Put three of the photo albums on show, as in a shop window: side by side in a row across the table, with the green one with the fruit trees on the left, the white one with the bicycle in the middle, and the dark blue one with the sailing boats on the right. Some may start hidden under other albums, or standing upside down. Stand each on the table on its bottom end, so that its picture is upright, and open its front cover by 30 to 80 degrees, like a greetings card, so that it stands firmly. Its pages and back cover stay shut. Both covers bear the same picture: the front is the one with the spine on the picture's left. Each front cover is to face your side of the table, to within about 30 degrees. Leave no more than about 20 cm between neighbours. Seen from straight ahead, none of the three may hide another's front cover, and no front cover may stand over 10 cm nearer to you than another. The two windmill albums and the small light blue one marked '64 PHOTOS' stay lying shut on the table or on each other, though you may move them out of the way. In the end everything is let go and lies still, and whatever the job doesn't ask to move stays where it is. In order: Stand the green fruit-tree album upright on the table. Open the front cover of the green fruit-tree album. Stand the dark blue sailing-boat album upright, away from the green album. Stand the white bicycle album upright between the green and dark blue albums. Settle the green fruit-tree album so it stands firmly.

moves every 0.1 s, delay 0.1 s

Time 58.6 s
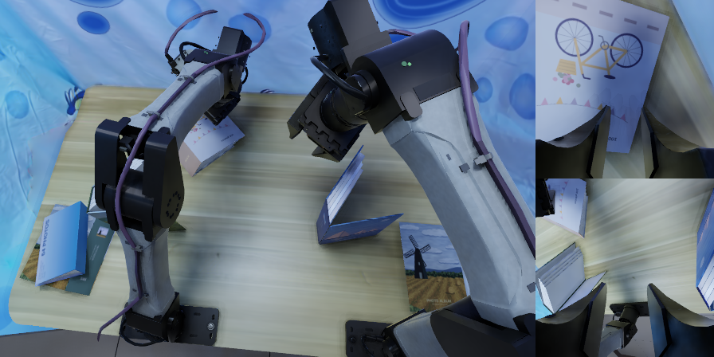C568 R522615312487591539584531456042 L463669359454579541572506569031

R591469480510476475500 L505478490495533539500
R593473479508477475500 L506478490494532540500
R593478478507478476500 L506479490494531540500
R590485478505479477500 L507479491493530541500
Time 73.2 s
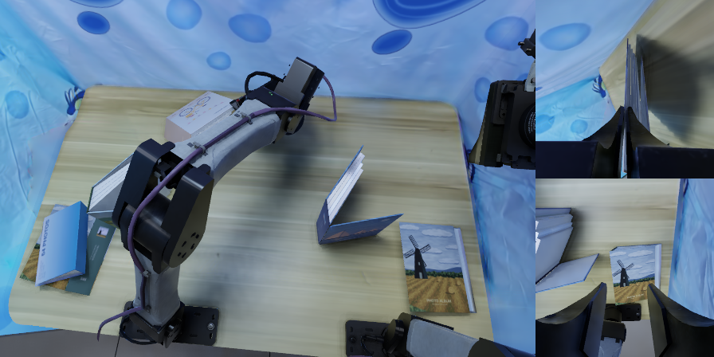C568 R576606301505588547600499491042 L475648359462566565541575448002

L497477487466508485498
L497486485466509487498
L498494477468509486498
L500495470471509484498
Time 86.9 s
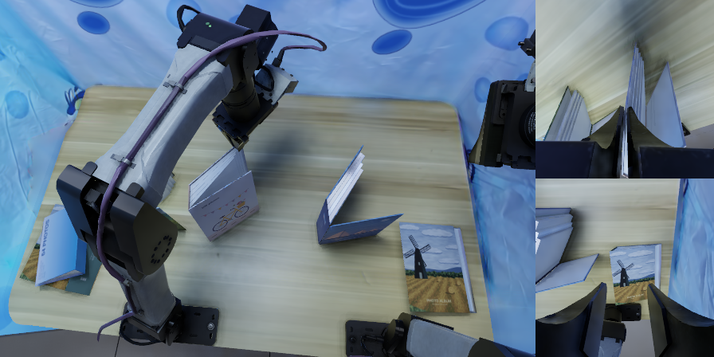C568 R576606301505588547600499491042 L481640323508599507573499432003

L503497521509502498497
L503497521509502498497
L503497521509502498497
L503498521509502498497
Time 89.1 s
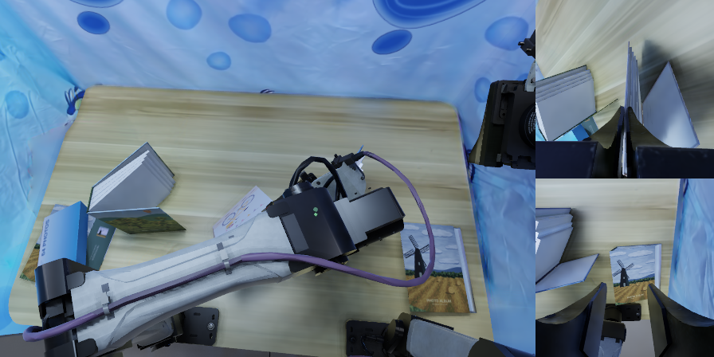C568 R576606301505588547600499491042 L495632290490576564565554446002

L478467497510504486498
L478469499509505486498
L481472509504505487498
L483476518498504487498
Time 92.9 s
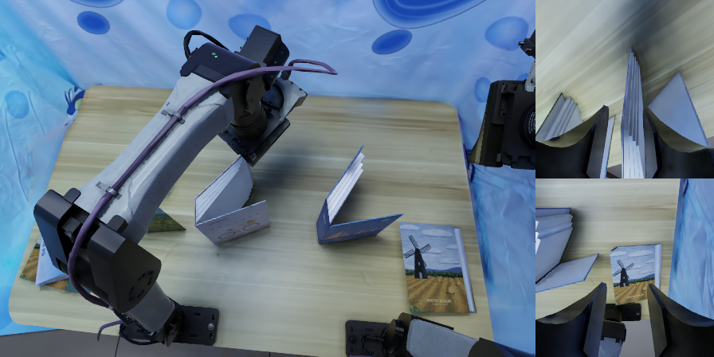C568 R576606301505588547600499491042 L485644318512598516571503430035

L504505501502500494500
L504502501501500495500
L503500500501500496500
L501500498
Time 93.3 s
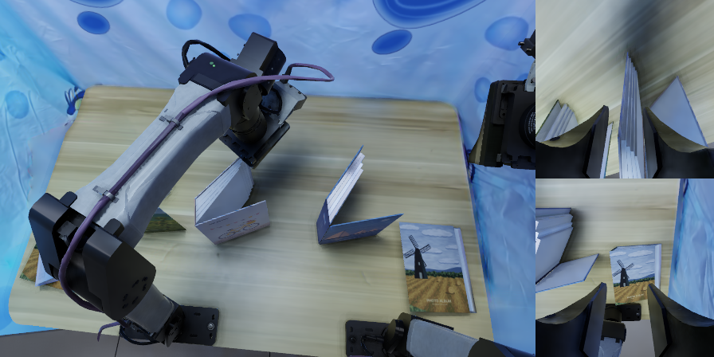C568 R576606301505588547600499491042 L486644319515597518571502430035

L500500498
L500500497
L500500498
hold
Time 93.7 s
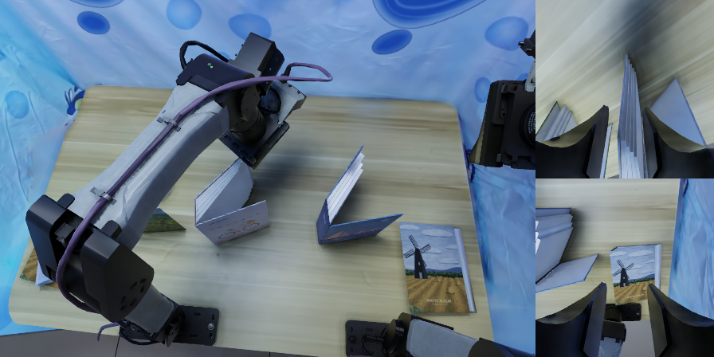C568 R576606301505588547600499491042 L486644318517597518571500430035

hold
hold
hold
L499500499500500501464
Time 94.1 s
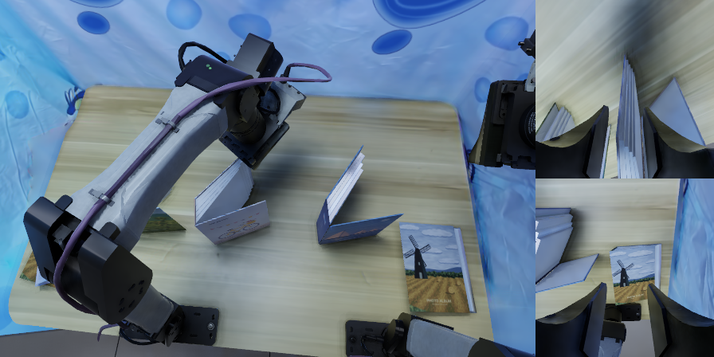C568 R576606301505588547600499491042 L486645318517597518571500430035

L498500499500499501464
L497500498500499501482
L496500497500498501500
L498498497
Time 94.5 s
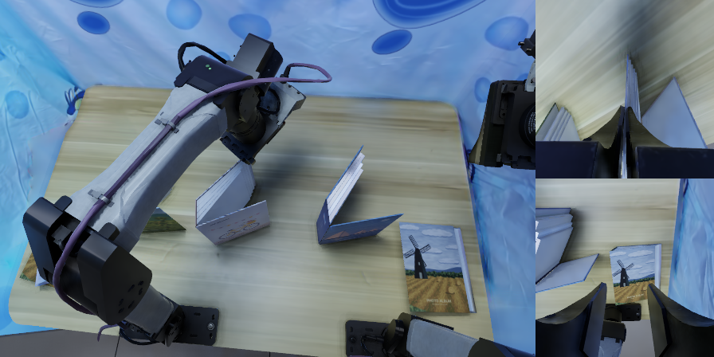C568 R576606301505588547600499491042 L486644318518597518571500430002

L499498496501498503500
L506491490507498507498
L511485484513498512498
L519479475520498517498
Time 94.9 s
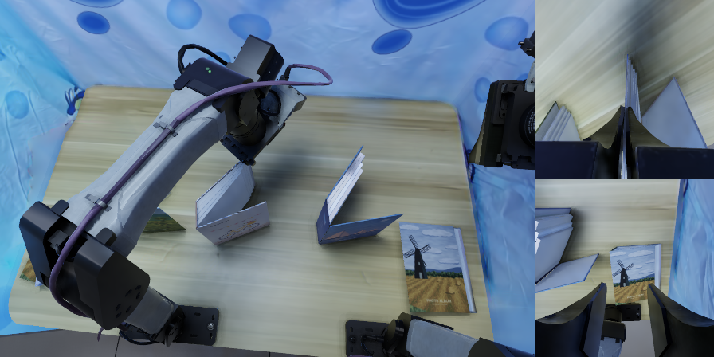C568 R576606301505588547600499491042 L488643316515596522570505429002

L521476474525496520498
L518479476528493522498
L514483478531491524498
L507487482530490522498
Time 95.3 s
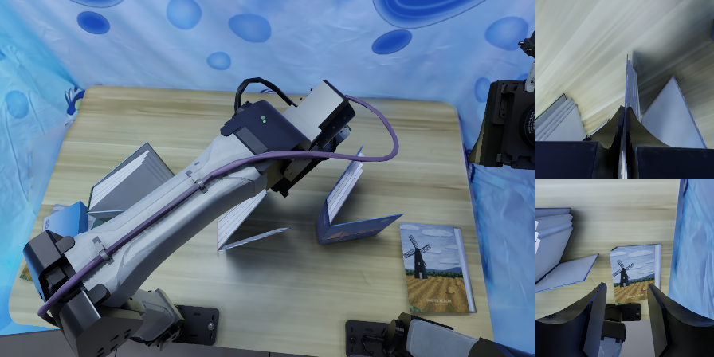C568 R576606301505588547600499491042 L502637303502589547563535431002

L501490485529490521498
L490492491524491516498
L483493495519492512498
L477489497515495507498
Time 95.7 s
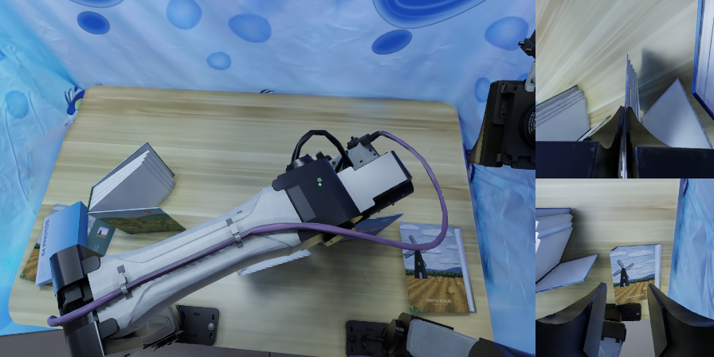C568 R576606301505588547600499491042 L505636298493580560563550440002

L476482498514497502498
L477476497514499498498
L482475497514500495498
L485478499512501495498
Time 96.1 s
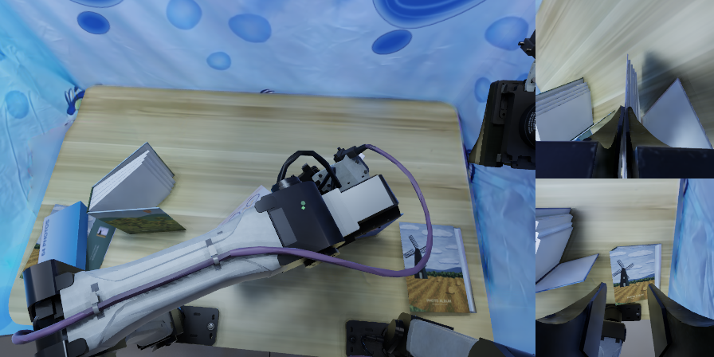C568 R576606301505588547600499491042 L498633294496575566565552444002

L486481500510501495498
L486484510505500495498
L486486518499501495498
L486493532489501494498
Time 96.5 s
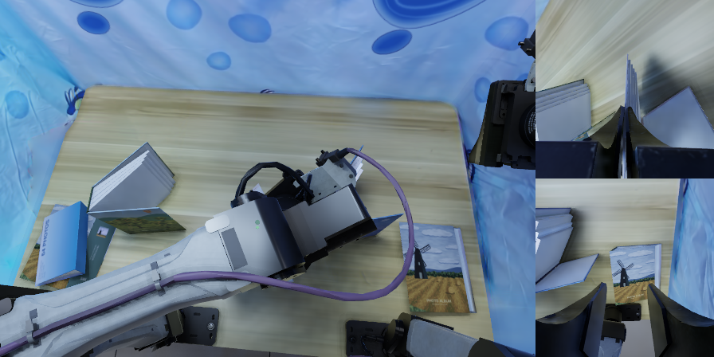C568 R576606301505588547600499491042 L493630296502576565570546445002

L486499540481502494498
L491504544476504492498
L499509544474507490498
L500521538472509490498
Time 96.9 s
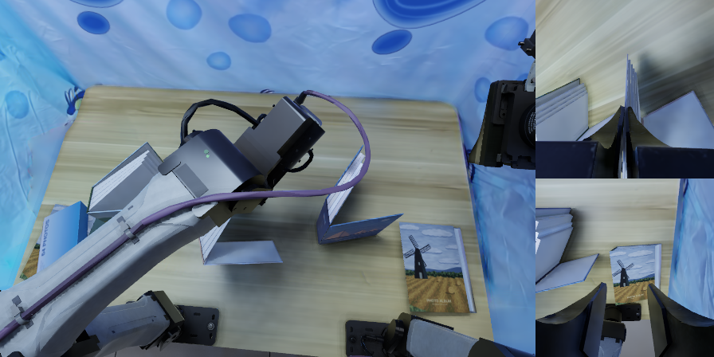C568 R576606301505588547600499491042 L486632311508588547577525441002

L500527532471510491498
L502526521476509492498
L504523513481508494498
L506517502487507496498
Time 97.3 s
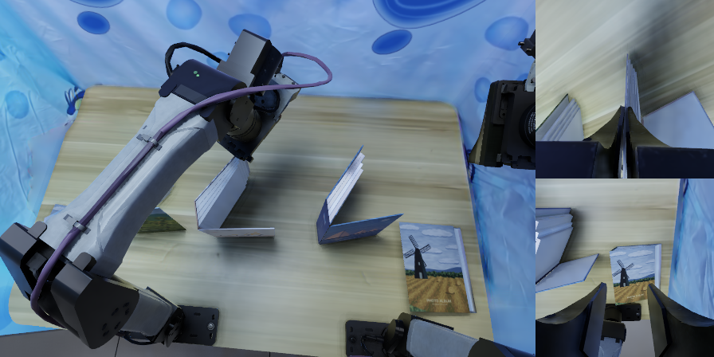C568 R576606301505588547600499491042 L484641321516595526576505435002

L507513499492506498498
L506509498495504500498
L505508499496502501498
L503508499496501501498
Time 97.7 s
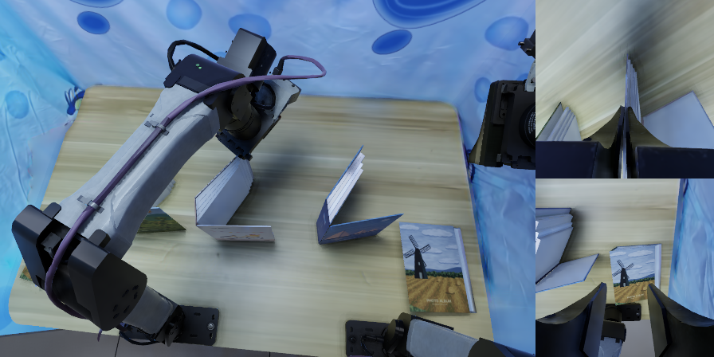C568 R576606301505588547600499491042 L485642320519596523573502432002

L502508499496501501498
L502508498496501501498
L503508498496501502498
L503508498496501502498
L502508498496500502498
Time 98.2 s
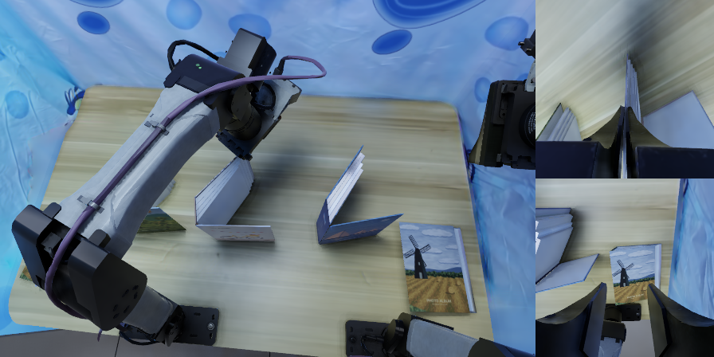C568 R576606301505588547600499491042 L485643320519596522573501431002

L501507499497500501498
L500504499
hold
hold
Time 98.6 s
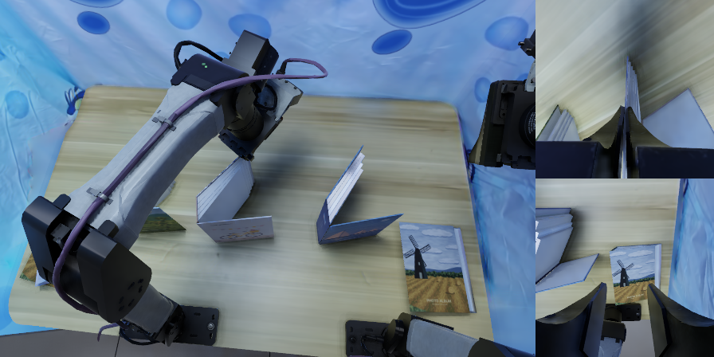C568 R576606301505588547600499491042 L486645320518596520573500431002

hold
hold
L499499499500499501540
L499499499500499501540
L500499500500500501540
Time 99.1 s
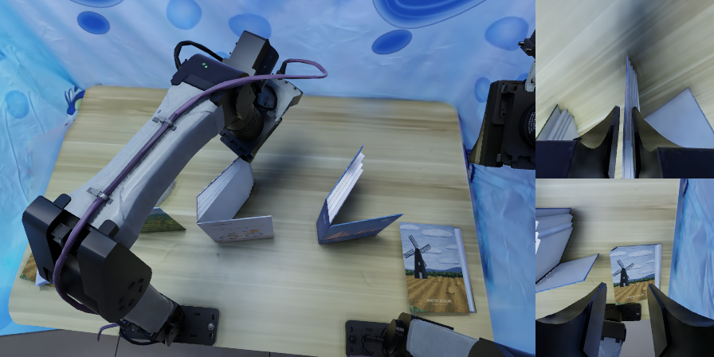C568 R576606301505588547600499491042 L485645320518597519573500431043

L500498502501500500520
L501498502502500500514
L501497503
L501497503
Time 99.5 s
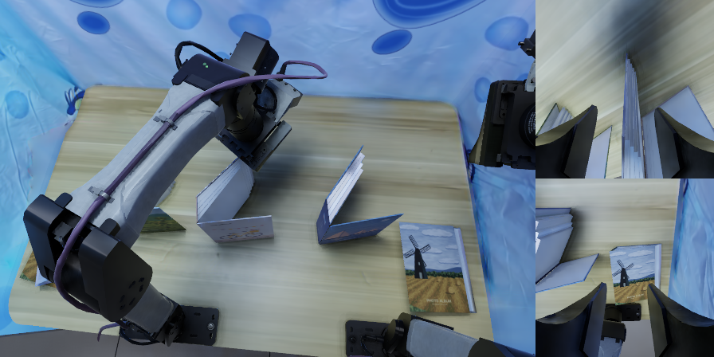C568 R576606301505588547600499491042 L486645319518597518573500431059

L501497502
L501497502
L503496505
L505496507
L513493515
L520494521
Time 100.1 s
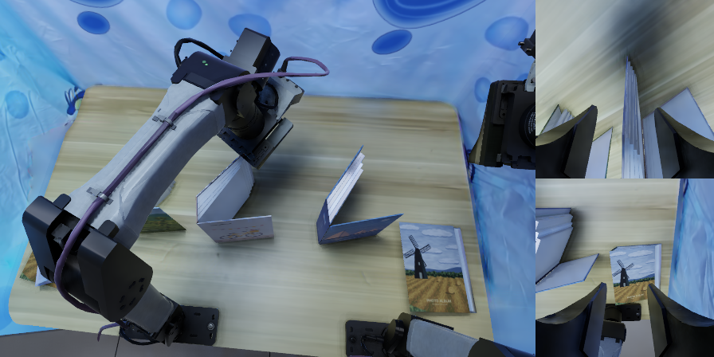C568 R576606301505588547600499491042 L488642322519596521572501431059

L522491530500500500500
L519488534501501500500
L500478538506503499500
L482471540510506499500
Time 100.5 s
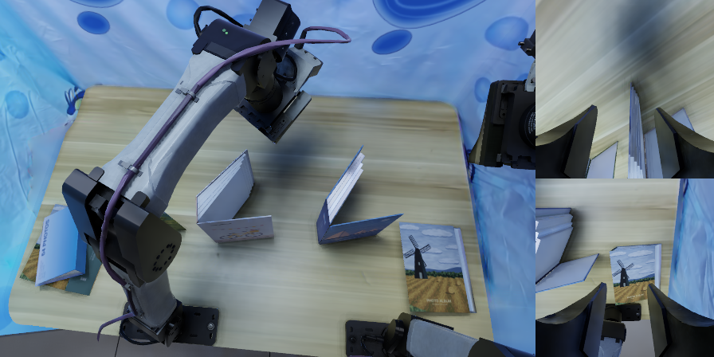C568 R576606301505588547600499491042 L496635337523593529571504429059

L454472527510509501500
L433476518510510504500
L422486495505512506500
L421486476503513505500
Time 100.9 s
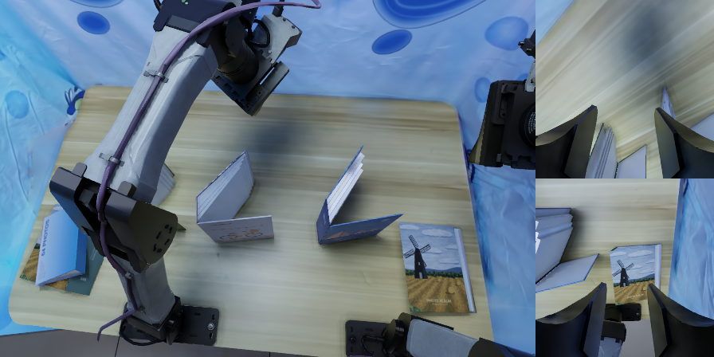C568 R576606301505588547600499491042 L475629342520592535568513428059

L426491462499513504500
L430500454494512503500
L436512449487511502500
L440520445483510500500
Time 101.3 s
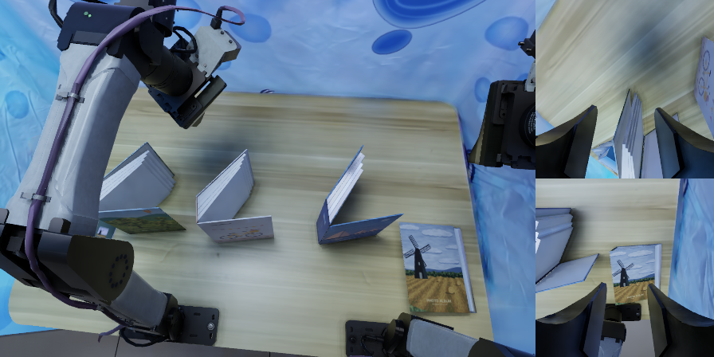C568 R576606301505588547600499491042 L450628331517594530564513424059

L456519452483508498500
L471515458485507497500
L489508472491507496500
L500505479494506496500
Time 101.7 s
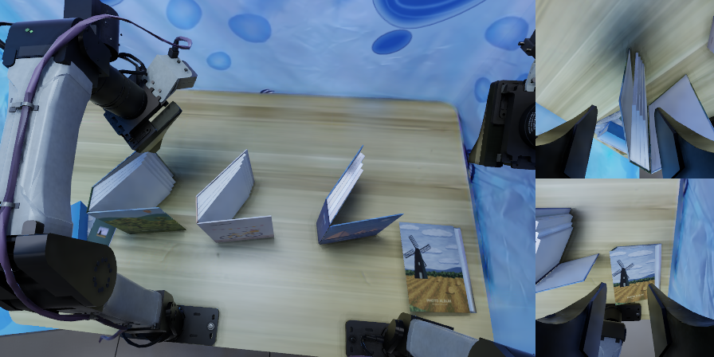C568 R576606301505588547600499491042 L438632323517597518562504421059

L504503483496505496500
L505502485497503496500
L504502485497502496500
L504502486497502497500
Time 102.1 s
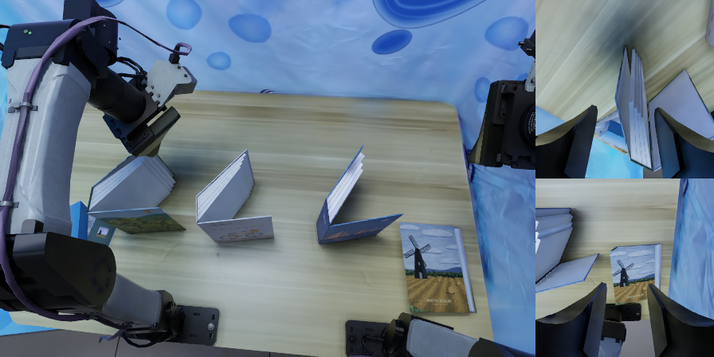C568 R576606301505588547600499491042 L439632322518597516559502420059

L503500489497502497500
L501500493
L500501496
L500501498
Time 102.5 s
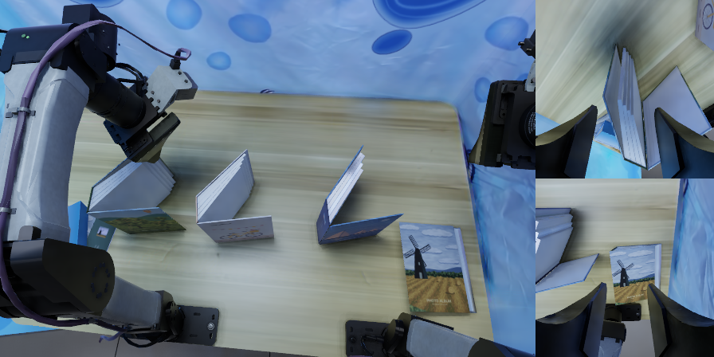C568 R576606301505588547600499491042 L440632320521597514558500419059

hold
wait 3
L497504499500498501500
L493507498500496501500
L490514498501494501500
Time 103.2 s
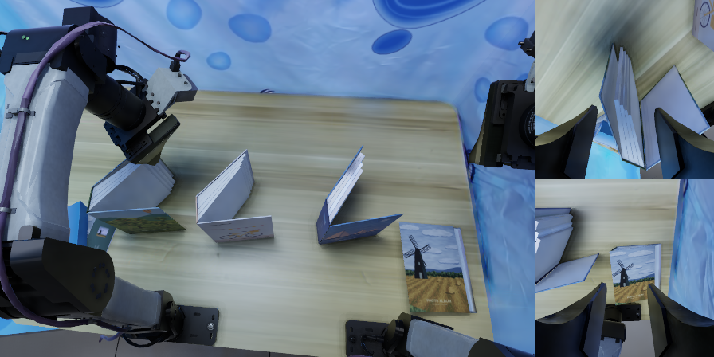C568 R576606301505588547600499491042 L439634318521597512559497419059

L487517501503492501500
L492522507504494501500
L497528510502495501500
L500532509499496500500
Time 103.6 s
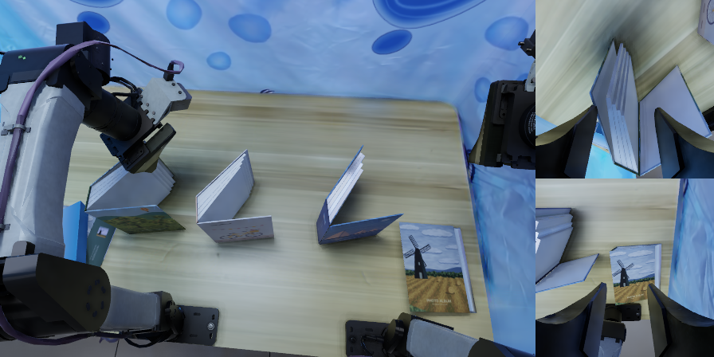C568 R576606301505588547600499491042 L437636317519596520562504421059

L501536510496497500500
L502535507494497499500
L504534504491497497500
L508533499489498496500
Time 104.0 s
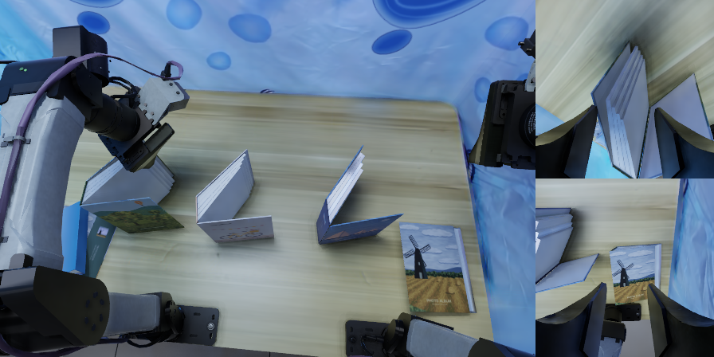C568 R576606301505588547600499491042 L434637320514595526563512423060

L511532495488498494500
L511531494487498494500
L512531493487499493500
L512531492487499493500
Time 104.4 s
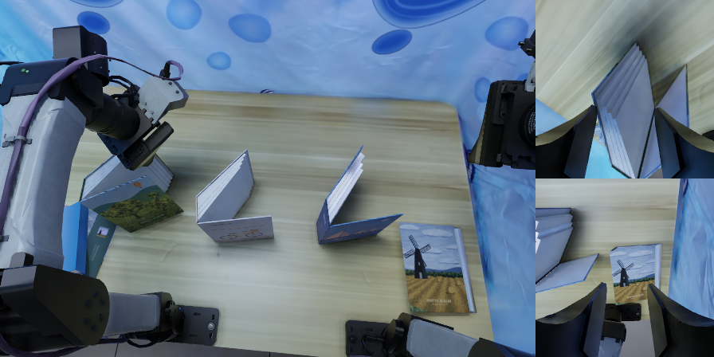C568 R576606301505588547600499491042 L434637321513595527563513423060

L512531492487499493500
L513531492487499493500
L513530492486499493500
L513530491486499493500
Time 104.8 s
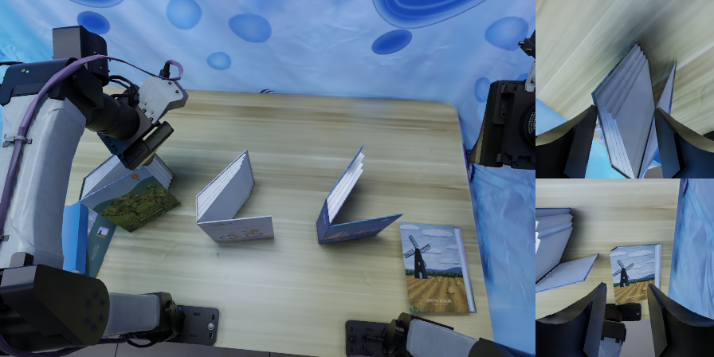C568 R576606301505588547600499491042 L433637321513595528563513424060

L513530491486499493500
L514529491486499493500
L514527490486499493500
L515524488486499493500
L516521487486499493500
L517518485486499493500
L518515484486499493500
L519512482486499493500
L520509481486499493500
L519507482487499493500
L518505482488499493500
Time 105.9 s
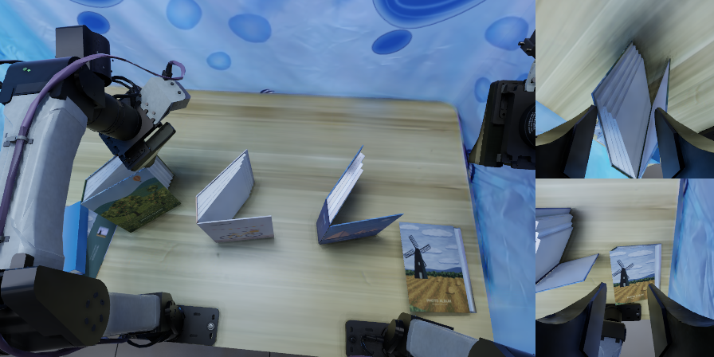C568 R576606301505588547600499491042 L435637319514596525563511423060

L515504484489498494500
L513504487490498495500
L511504489491498496500
L509505492493498497500
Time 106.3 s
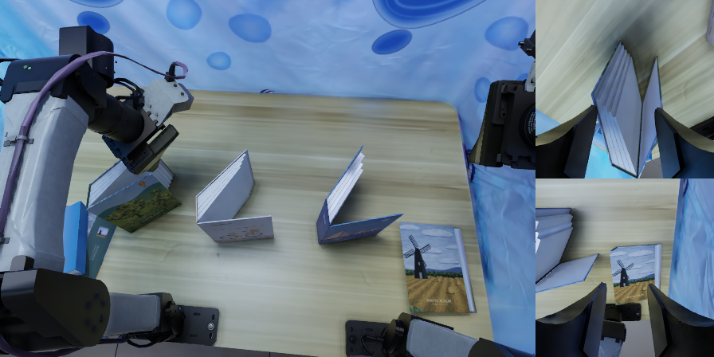C568 R576606301505588547600499491042 L438636317518596522563506423060

L507505493493498498500
L506505493493498498500
L506505494493498498500
L506505494494498498500
L506505494493498498500
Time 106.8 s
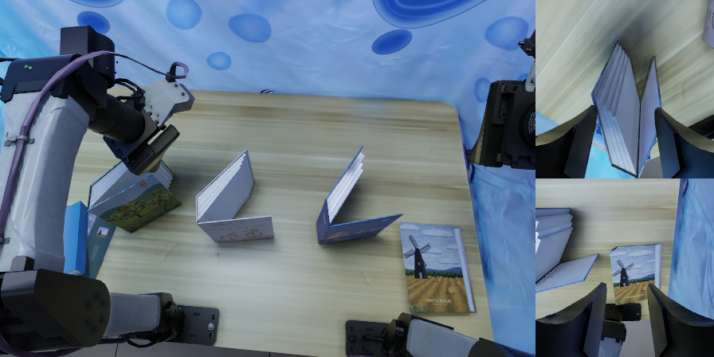C568 R576606301505588547600499491042 L438636317518596521563505423060

L505505494494498498500
L503505496495499498500
L502505497496499499500
L502505497496500499500
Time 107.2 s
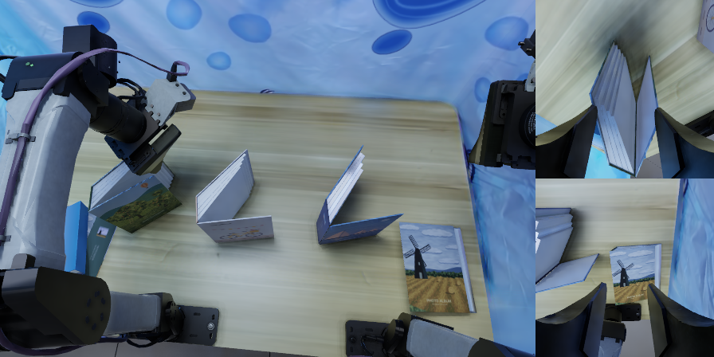C568 R576606301505588547600499491042 L439636316518596519564503423060

L502505497497500499500
L502505497497500499500
L502505497497500499500
L502500497497500499500
L502495497497500499500
